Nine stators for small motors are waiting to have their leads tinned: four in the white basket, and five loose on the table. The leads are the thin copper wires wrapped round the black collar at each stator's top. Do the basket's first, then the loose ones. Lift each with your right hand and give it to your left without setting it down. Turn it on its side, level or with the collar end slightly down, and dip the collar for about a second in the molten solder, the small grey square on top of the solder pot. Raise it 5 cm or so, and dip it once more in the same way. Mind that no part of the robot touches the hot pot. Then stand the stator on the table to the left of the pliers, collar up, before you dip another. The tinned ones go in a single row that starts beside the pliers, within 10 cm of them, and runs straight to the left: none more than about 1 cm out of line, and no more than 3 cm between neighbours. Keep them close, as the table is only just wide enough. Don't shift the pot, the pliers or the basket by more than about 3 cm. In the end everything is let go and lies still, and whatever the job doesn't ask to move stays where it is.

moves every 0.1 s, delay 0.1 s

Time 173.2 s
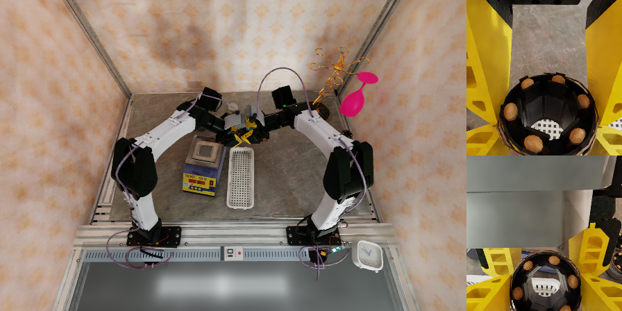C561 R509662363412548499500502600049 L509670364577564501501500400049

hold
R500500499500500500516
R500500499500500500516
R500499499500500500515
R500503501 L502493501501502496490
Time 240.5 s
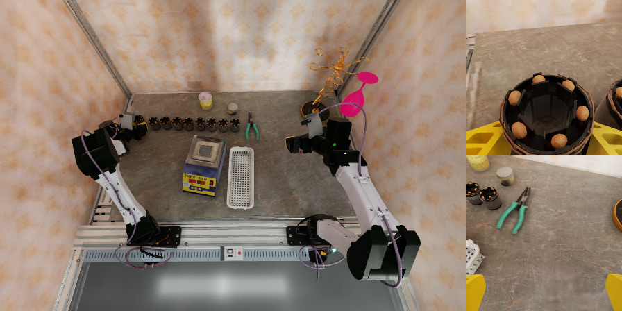C561 R564664362470559575593501536093 L385706412522534592597499477048

L499497501
L499497501
L500497501
L500501500
L501505499499500500490
L501509499498500499490
L501513498497500499490
L501513498
L501513498
L501513498497501499514
L502513498498501499510
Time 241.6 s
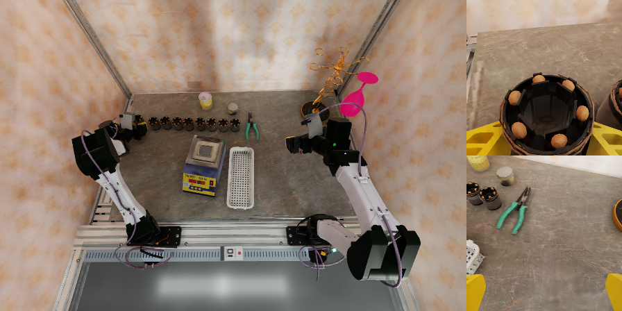C561 R564664362470559575593501536093 L384706412521534592598499478048

L502512499498501499509
L502513498497501498500
L502514498497501498500
L502514497496501498500
L502513497496501498500
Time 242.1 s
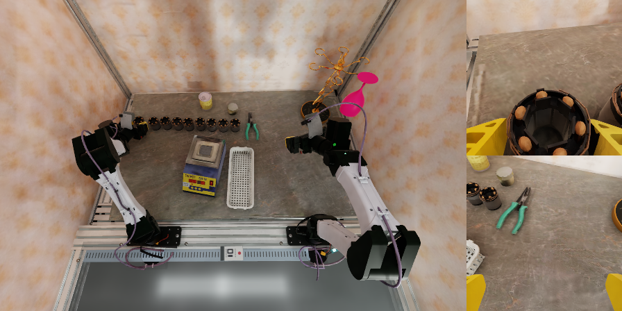C561 R564664362470559575593501536093 L384706412521533592598500478058

L501504489497500499500
L498496482498498499500
L496483467498496499500
L496468455499495500500
L507446451500498501516
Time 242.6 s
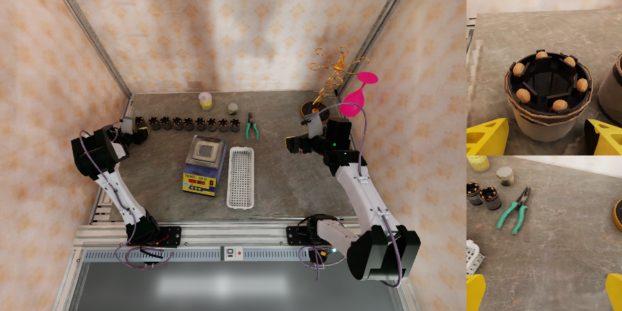C561 R564664362470559575593501536093 L383710406519538591598496481058

L518436450500502502516
L534442448497506501508
L544454445493509499500
L549465442489510497500
L551471440487511496500
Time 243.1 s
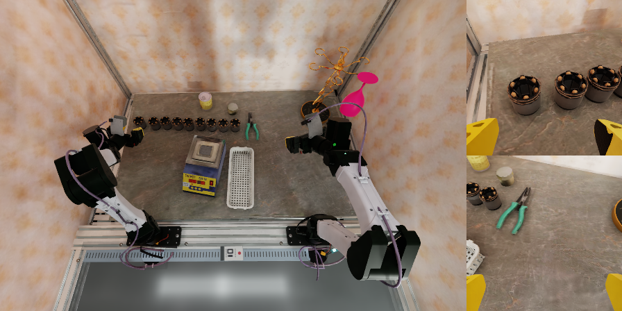C561 R564664362470559575593501536093 L390685388520536591598501478074

L544475449490509498500
L536478459493508500500
L526494472494505499500
L519506480493503497500
L514511486494502497500
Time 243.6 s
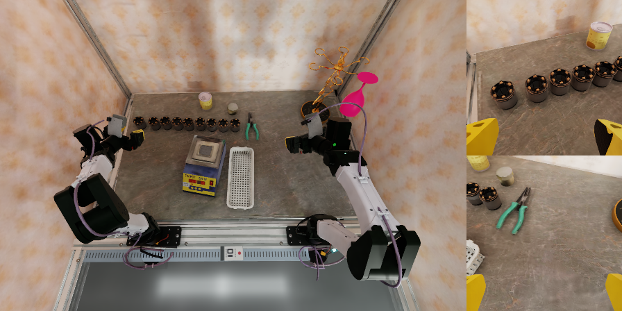C561 R564664362470559575593501536093 L399671376525539588596504471074

L513510488495502497500
L512507489496502498500
L511506490497502498500
L510504492498502498500
L507500495
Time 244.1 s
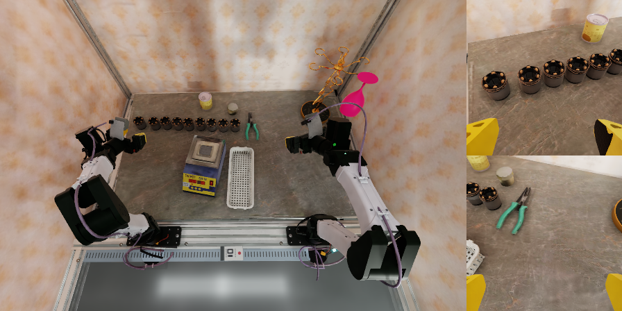C561 R564664362470559575593501536093 L401674373527543586595500470074

L504498498
L502498499
hold
hold
hold
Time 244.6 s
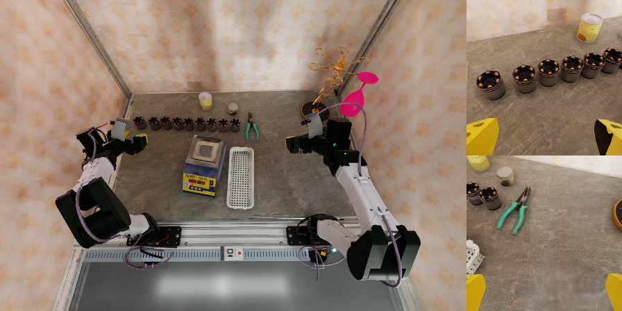C561 R564664362470559575593501536093 L402674372528543586595499469074

hold
hold
hold
hold
hold
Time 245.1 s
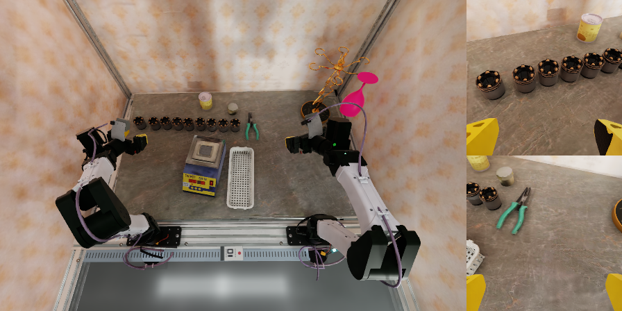C561 R564664362470559575593501536093 L402674372528543586595499469074

hold
hold
hold
hold
hold
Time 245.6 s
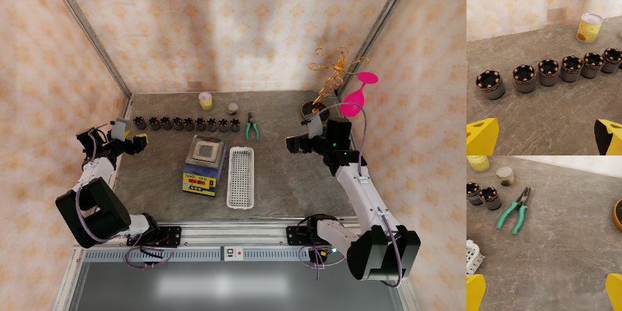C561 R564664362470559575593501536093 L402674372528543586595499469074

done
